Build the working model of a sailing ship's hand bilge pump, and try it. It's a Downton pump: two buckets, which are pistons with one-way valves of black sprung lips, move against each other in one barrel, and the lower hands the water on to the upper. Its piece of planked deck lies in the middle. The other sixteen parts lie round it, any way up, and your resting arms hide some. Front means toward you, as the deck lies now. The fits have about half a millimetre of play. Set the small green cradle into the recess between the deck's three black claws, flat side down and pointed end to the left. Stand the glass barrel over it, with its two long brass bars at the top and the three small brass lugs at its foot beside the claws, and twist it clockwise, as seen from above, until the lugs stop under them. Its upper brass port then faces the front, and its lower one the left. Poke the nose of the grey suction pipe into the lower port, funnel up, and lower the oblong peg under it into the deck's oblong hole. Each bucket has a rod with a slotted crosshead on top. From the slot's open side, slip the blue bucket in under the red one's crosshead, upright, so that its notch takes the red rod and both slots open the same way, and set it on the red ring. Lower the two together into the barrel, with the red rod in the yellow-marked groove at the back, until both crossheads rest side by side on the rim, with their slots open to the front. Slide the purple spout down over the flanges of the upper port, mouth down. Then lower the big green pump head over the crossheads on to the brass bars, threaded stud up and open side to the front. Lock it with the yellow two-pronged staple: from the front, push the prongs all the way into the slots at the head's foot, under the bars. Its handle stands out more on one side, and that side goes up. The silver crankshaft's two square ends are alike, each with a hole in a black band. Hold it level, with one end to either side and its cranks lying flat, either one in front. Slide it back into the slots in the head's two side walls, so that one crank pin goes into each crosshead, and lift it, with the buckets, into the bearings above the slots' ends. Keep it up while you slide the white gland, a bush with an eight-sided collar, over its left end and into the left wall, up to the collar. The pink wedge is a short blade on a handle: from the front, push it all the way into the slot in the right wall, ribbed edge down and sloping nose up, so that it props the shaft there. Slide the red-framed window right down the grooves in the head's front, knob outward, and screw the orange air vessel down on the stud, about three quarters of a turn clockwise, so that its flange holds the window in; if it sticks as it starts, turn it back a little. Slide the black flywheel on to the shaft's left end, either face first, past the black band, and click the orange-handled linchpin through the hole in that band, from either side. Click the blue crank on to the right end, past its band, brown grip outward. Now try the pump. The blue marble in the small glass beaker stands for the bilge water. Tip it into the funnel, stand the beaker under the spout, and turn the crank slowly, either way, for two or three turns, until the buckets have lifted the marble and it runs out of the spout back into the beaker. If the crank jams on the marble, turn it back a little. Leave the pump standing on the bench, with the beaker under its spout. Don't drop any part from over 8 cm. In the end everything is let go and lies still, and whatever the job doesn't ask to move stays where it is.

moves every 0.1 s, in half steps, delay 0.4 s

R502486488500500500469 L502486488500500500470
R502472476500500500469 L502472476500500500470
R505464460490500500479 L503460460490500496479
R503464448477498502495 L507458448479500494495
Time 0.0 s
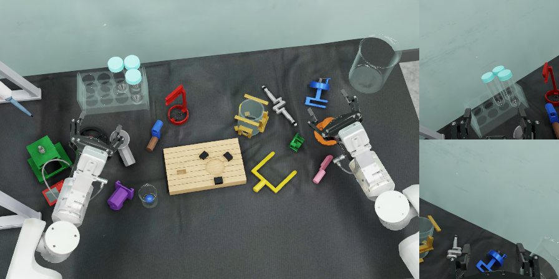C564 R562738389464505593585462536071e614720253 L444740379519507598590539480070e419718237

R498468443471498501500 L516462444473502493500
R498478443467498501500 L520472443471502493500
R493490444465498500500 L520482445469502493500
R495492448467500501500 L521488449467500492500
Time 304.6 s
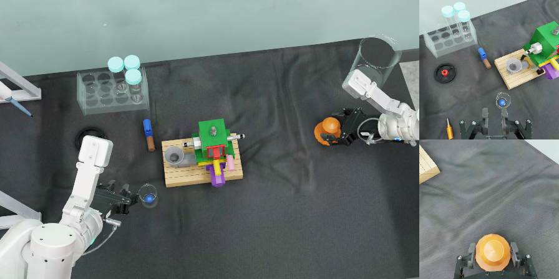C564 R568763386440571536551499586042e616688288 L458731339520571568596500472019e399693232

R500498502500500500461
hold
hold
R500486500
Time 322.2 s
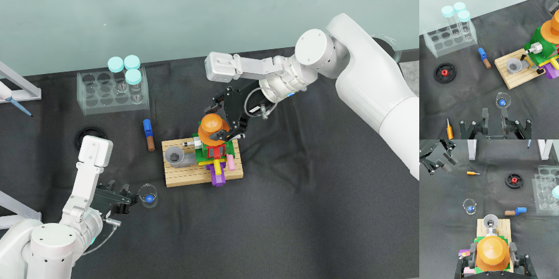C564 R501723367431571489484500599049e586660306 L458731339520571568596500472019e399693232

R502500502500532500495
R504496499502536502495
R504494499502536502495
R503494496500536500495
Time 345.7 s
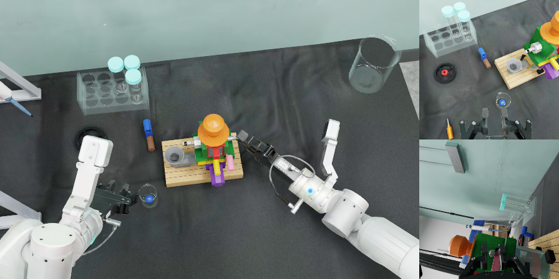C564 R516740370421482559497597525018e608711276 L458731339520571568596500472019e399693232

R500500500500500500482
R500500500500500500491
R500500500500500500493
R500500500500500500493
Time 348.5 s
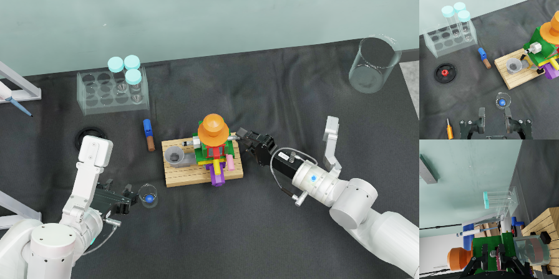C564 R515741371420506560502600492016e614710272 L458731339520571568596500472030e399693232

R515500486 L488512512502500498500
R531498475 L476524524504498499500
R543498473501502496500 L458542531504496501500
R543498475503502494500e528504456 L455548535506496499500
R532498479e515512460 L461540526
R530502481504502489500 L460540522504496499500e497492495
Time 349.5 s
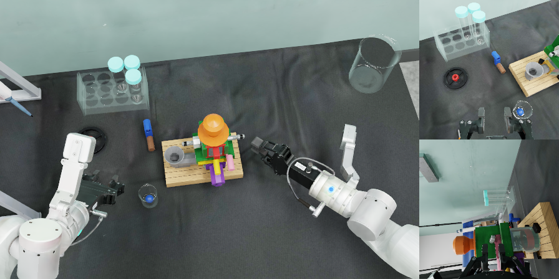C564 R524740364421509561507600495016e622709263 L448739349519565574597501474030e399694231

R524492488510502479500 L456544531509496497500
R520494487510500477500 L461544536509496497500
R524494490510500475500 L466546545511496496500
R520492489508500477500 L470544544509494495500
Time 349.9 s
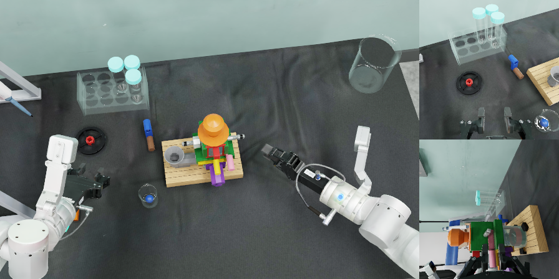C564 R530739361425518563524597502016e627705259 L438747356518559579597502477030e399695231

R522492492511500473500 L482544548507496497500
R522488492513498470500 L492540558508496499500
R517490495508500479500 L499528544506498499500
R517488495508498477500 L504522535e516510535
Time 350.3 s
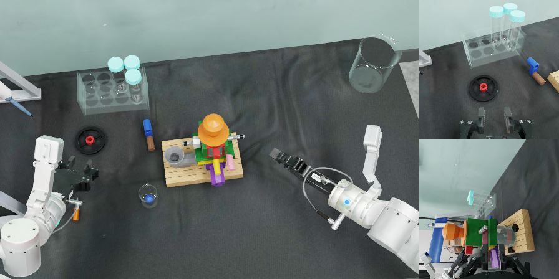C564 R534739358428526565539592508016e631700257 L431756363516553583598502480030e403701234

R522490492511496469500 L504520537e516508537
R524484492514496466500 L506512525
R524486492512496464500 L507502509
R524484492510494463500
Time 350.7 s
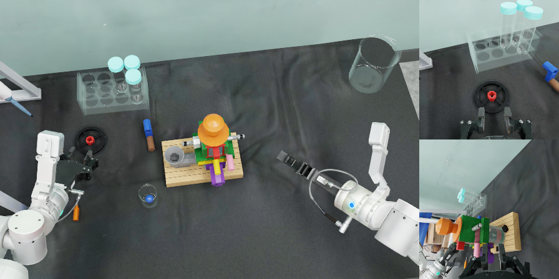C564 R537738356433534566555582514016e635695256 L430762372515549586598502481030e408706240

R524482492510492465500
R523482494510492465500
R525484494510492463500
R525482494510490465500
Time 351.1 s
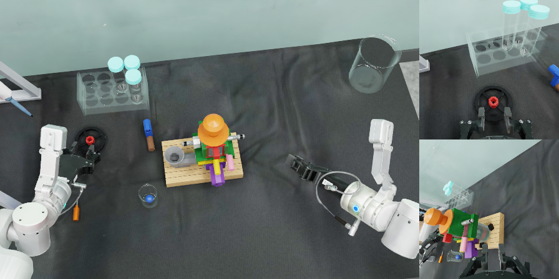C564 R542737354441545567574564522016e637690256 L430763375515549586598502481030e409707244

R526482492508488465500
R528482493506488465500
R528480493508490465500
R530480493508490467500
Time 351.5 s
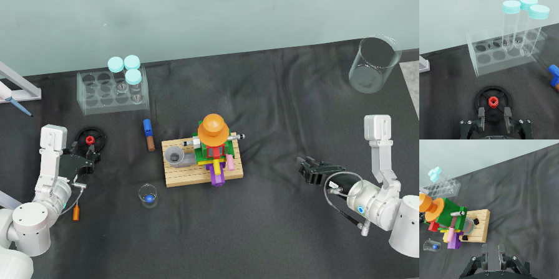C564 R547735352449555566586542530016e639685256 L430763375515549586598502481030e409707244

R526484492505488472500
R521486495504492478500
R517488497503494484500
R515490496502496488500
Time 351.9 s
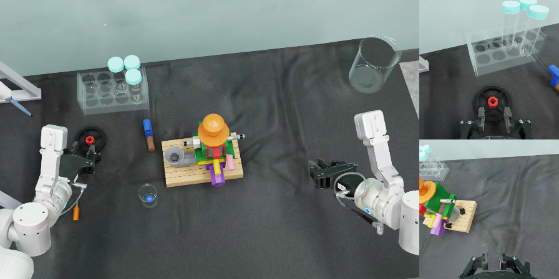C564 R552733350459565565590518539016e640682257 L431763375516549586598502481030e409707244

R517490497502496490500
R515490496502496488500
R515490496502496488500
R513490498503496492500
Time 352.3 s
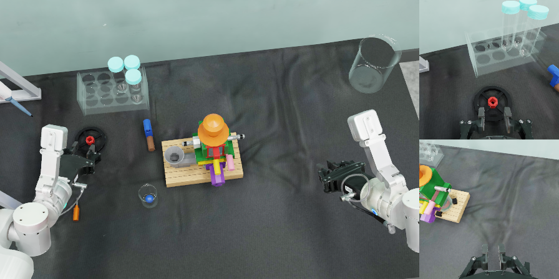C564 R556731349464569563590507544016e641679257 L431763375516549586598502481030e409707244

R508492501
R504494501
R502494502
R502494502
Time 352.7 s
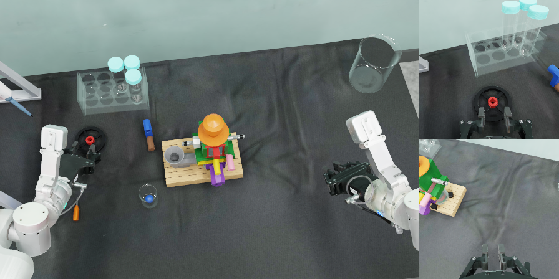C564 R559731347467570563589500546016e642678256 L431763375516549586598502481030e409707244

R502496502
R502496502
hold
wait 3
L500508514500498498500
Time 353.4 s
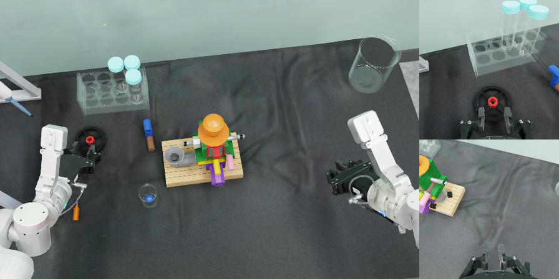C564 R559730348467570563588500547016e642677256 L431763375516549586598502481030e410707244

L502514525
L503514519
L501510516
L499510516
L502508514
L501506508
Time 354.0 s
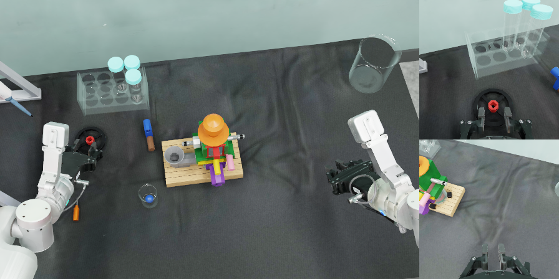C564 R559730348467570563588500547016e642677256 L431765378515549586598501482030e412708247

L501506508
L500508512
L500508514
L500508512
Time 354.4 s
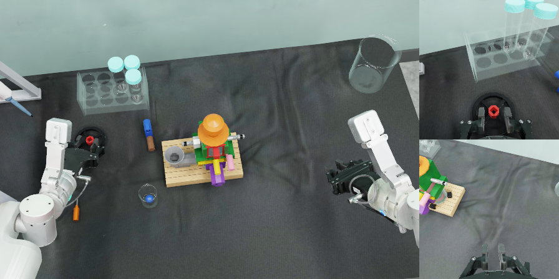C564 R559730348467570563588500547016e642677256 L432767381515549586598501482030e414709250

L499504506
hold
hold
hold
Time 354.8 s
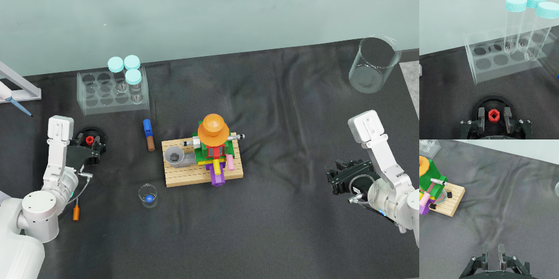C564 R559730348467570563588500547016e642677256 L432768383515549586598501482030e415710251

L498500500500500500469
L498500500500500500469
L498500500500500500481
L498500500500500500484
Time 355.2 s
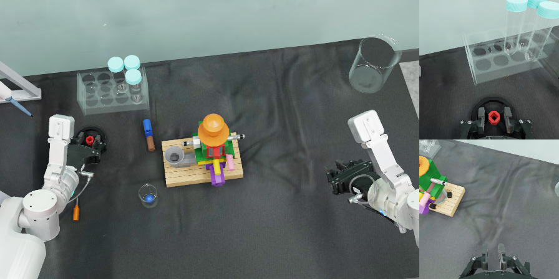C564 R559730348467570563588500547016e642677256 L432768383515549586598501482030e415710252

L498500500500500500484
L498500500500500500484
hold
hold
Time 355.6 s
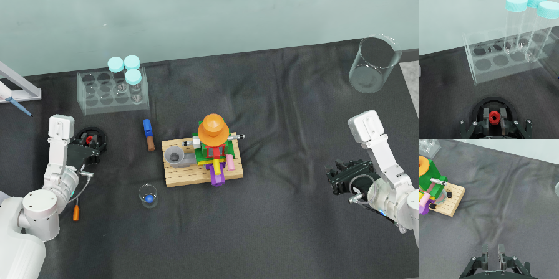C564 R559730348467570563588500547016e642677256 L432768383515549586598501482016e415710252

L500488500
L500476500
L502466502
L502466502
L502478502
L500488502
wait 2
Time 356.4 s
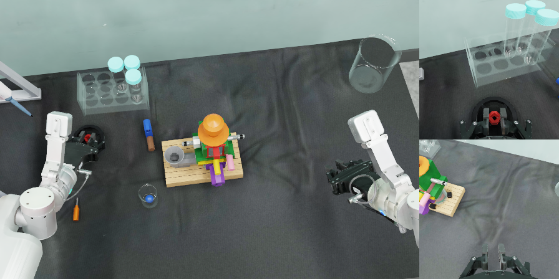C564 R559730348467570563588500547016e642677256 L432764383515549586598501482016e414709251

hold
hold
hold
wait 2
L502478498495496491490
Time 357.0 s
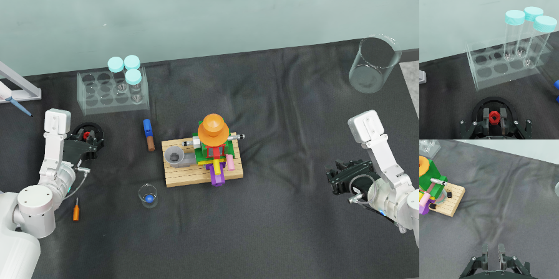C564 R559730348467570563588500547016e642677256 L432762383515549586598501482016e413708251

L505458497493492481490
L509448495492488474490
L514458490489488470490
L520466487489488468490
L518472487487486467490
L523480486487486467490
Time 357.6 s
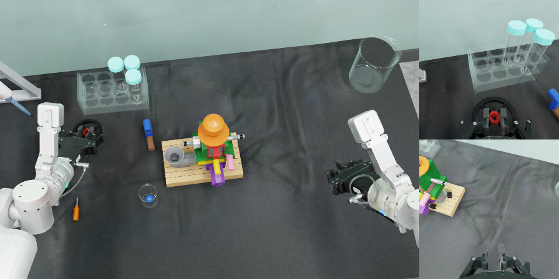C564 R559730348467570563588500547016e642677256 L433756383517551584599488488016e412707250

L527480486487486469490
L527486482485484469490
L529486485487484467490
L531490483487486467490e509512495
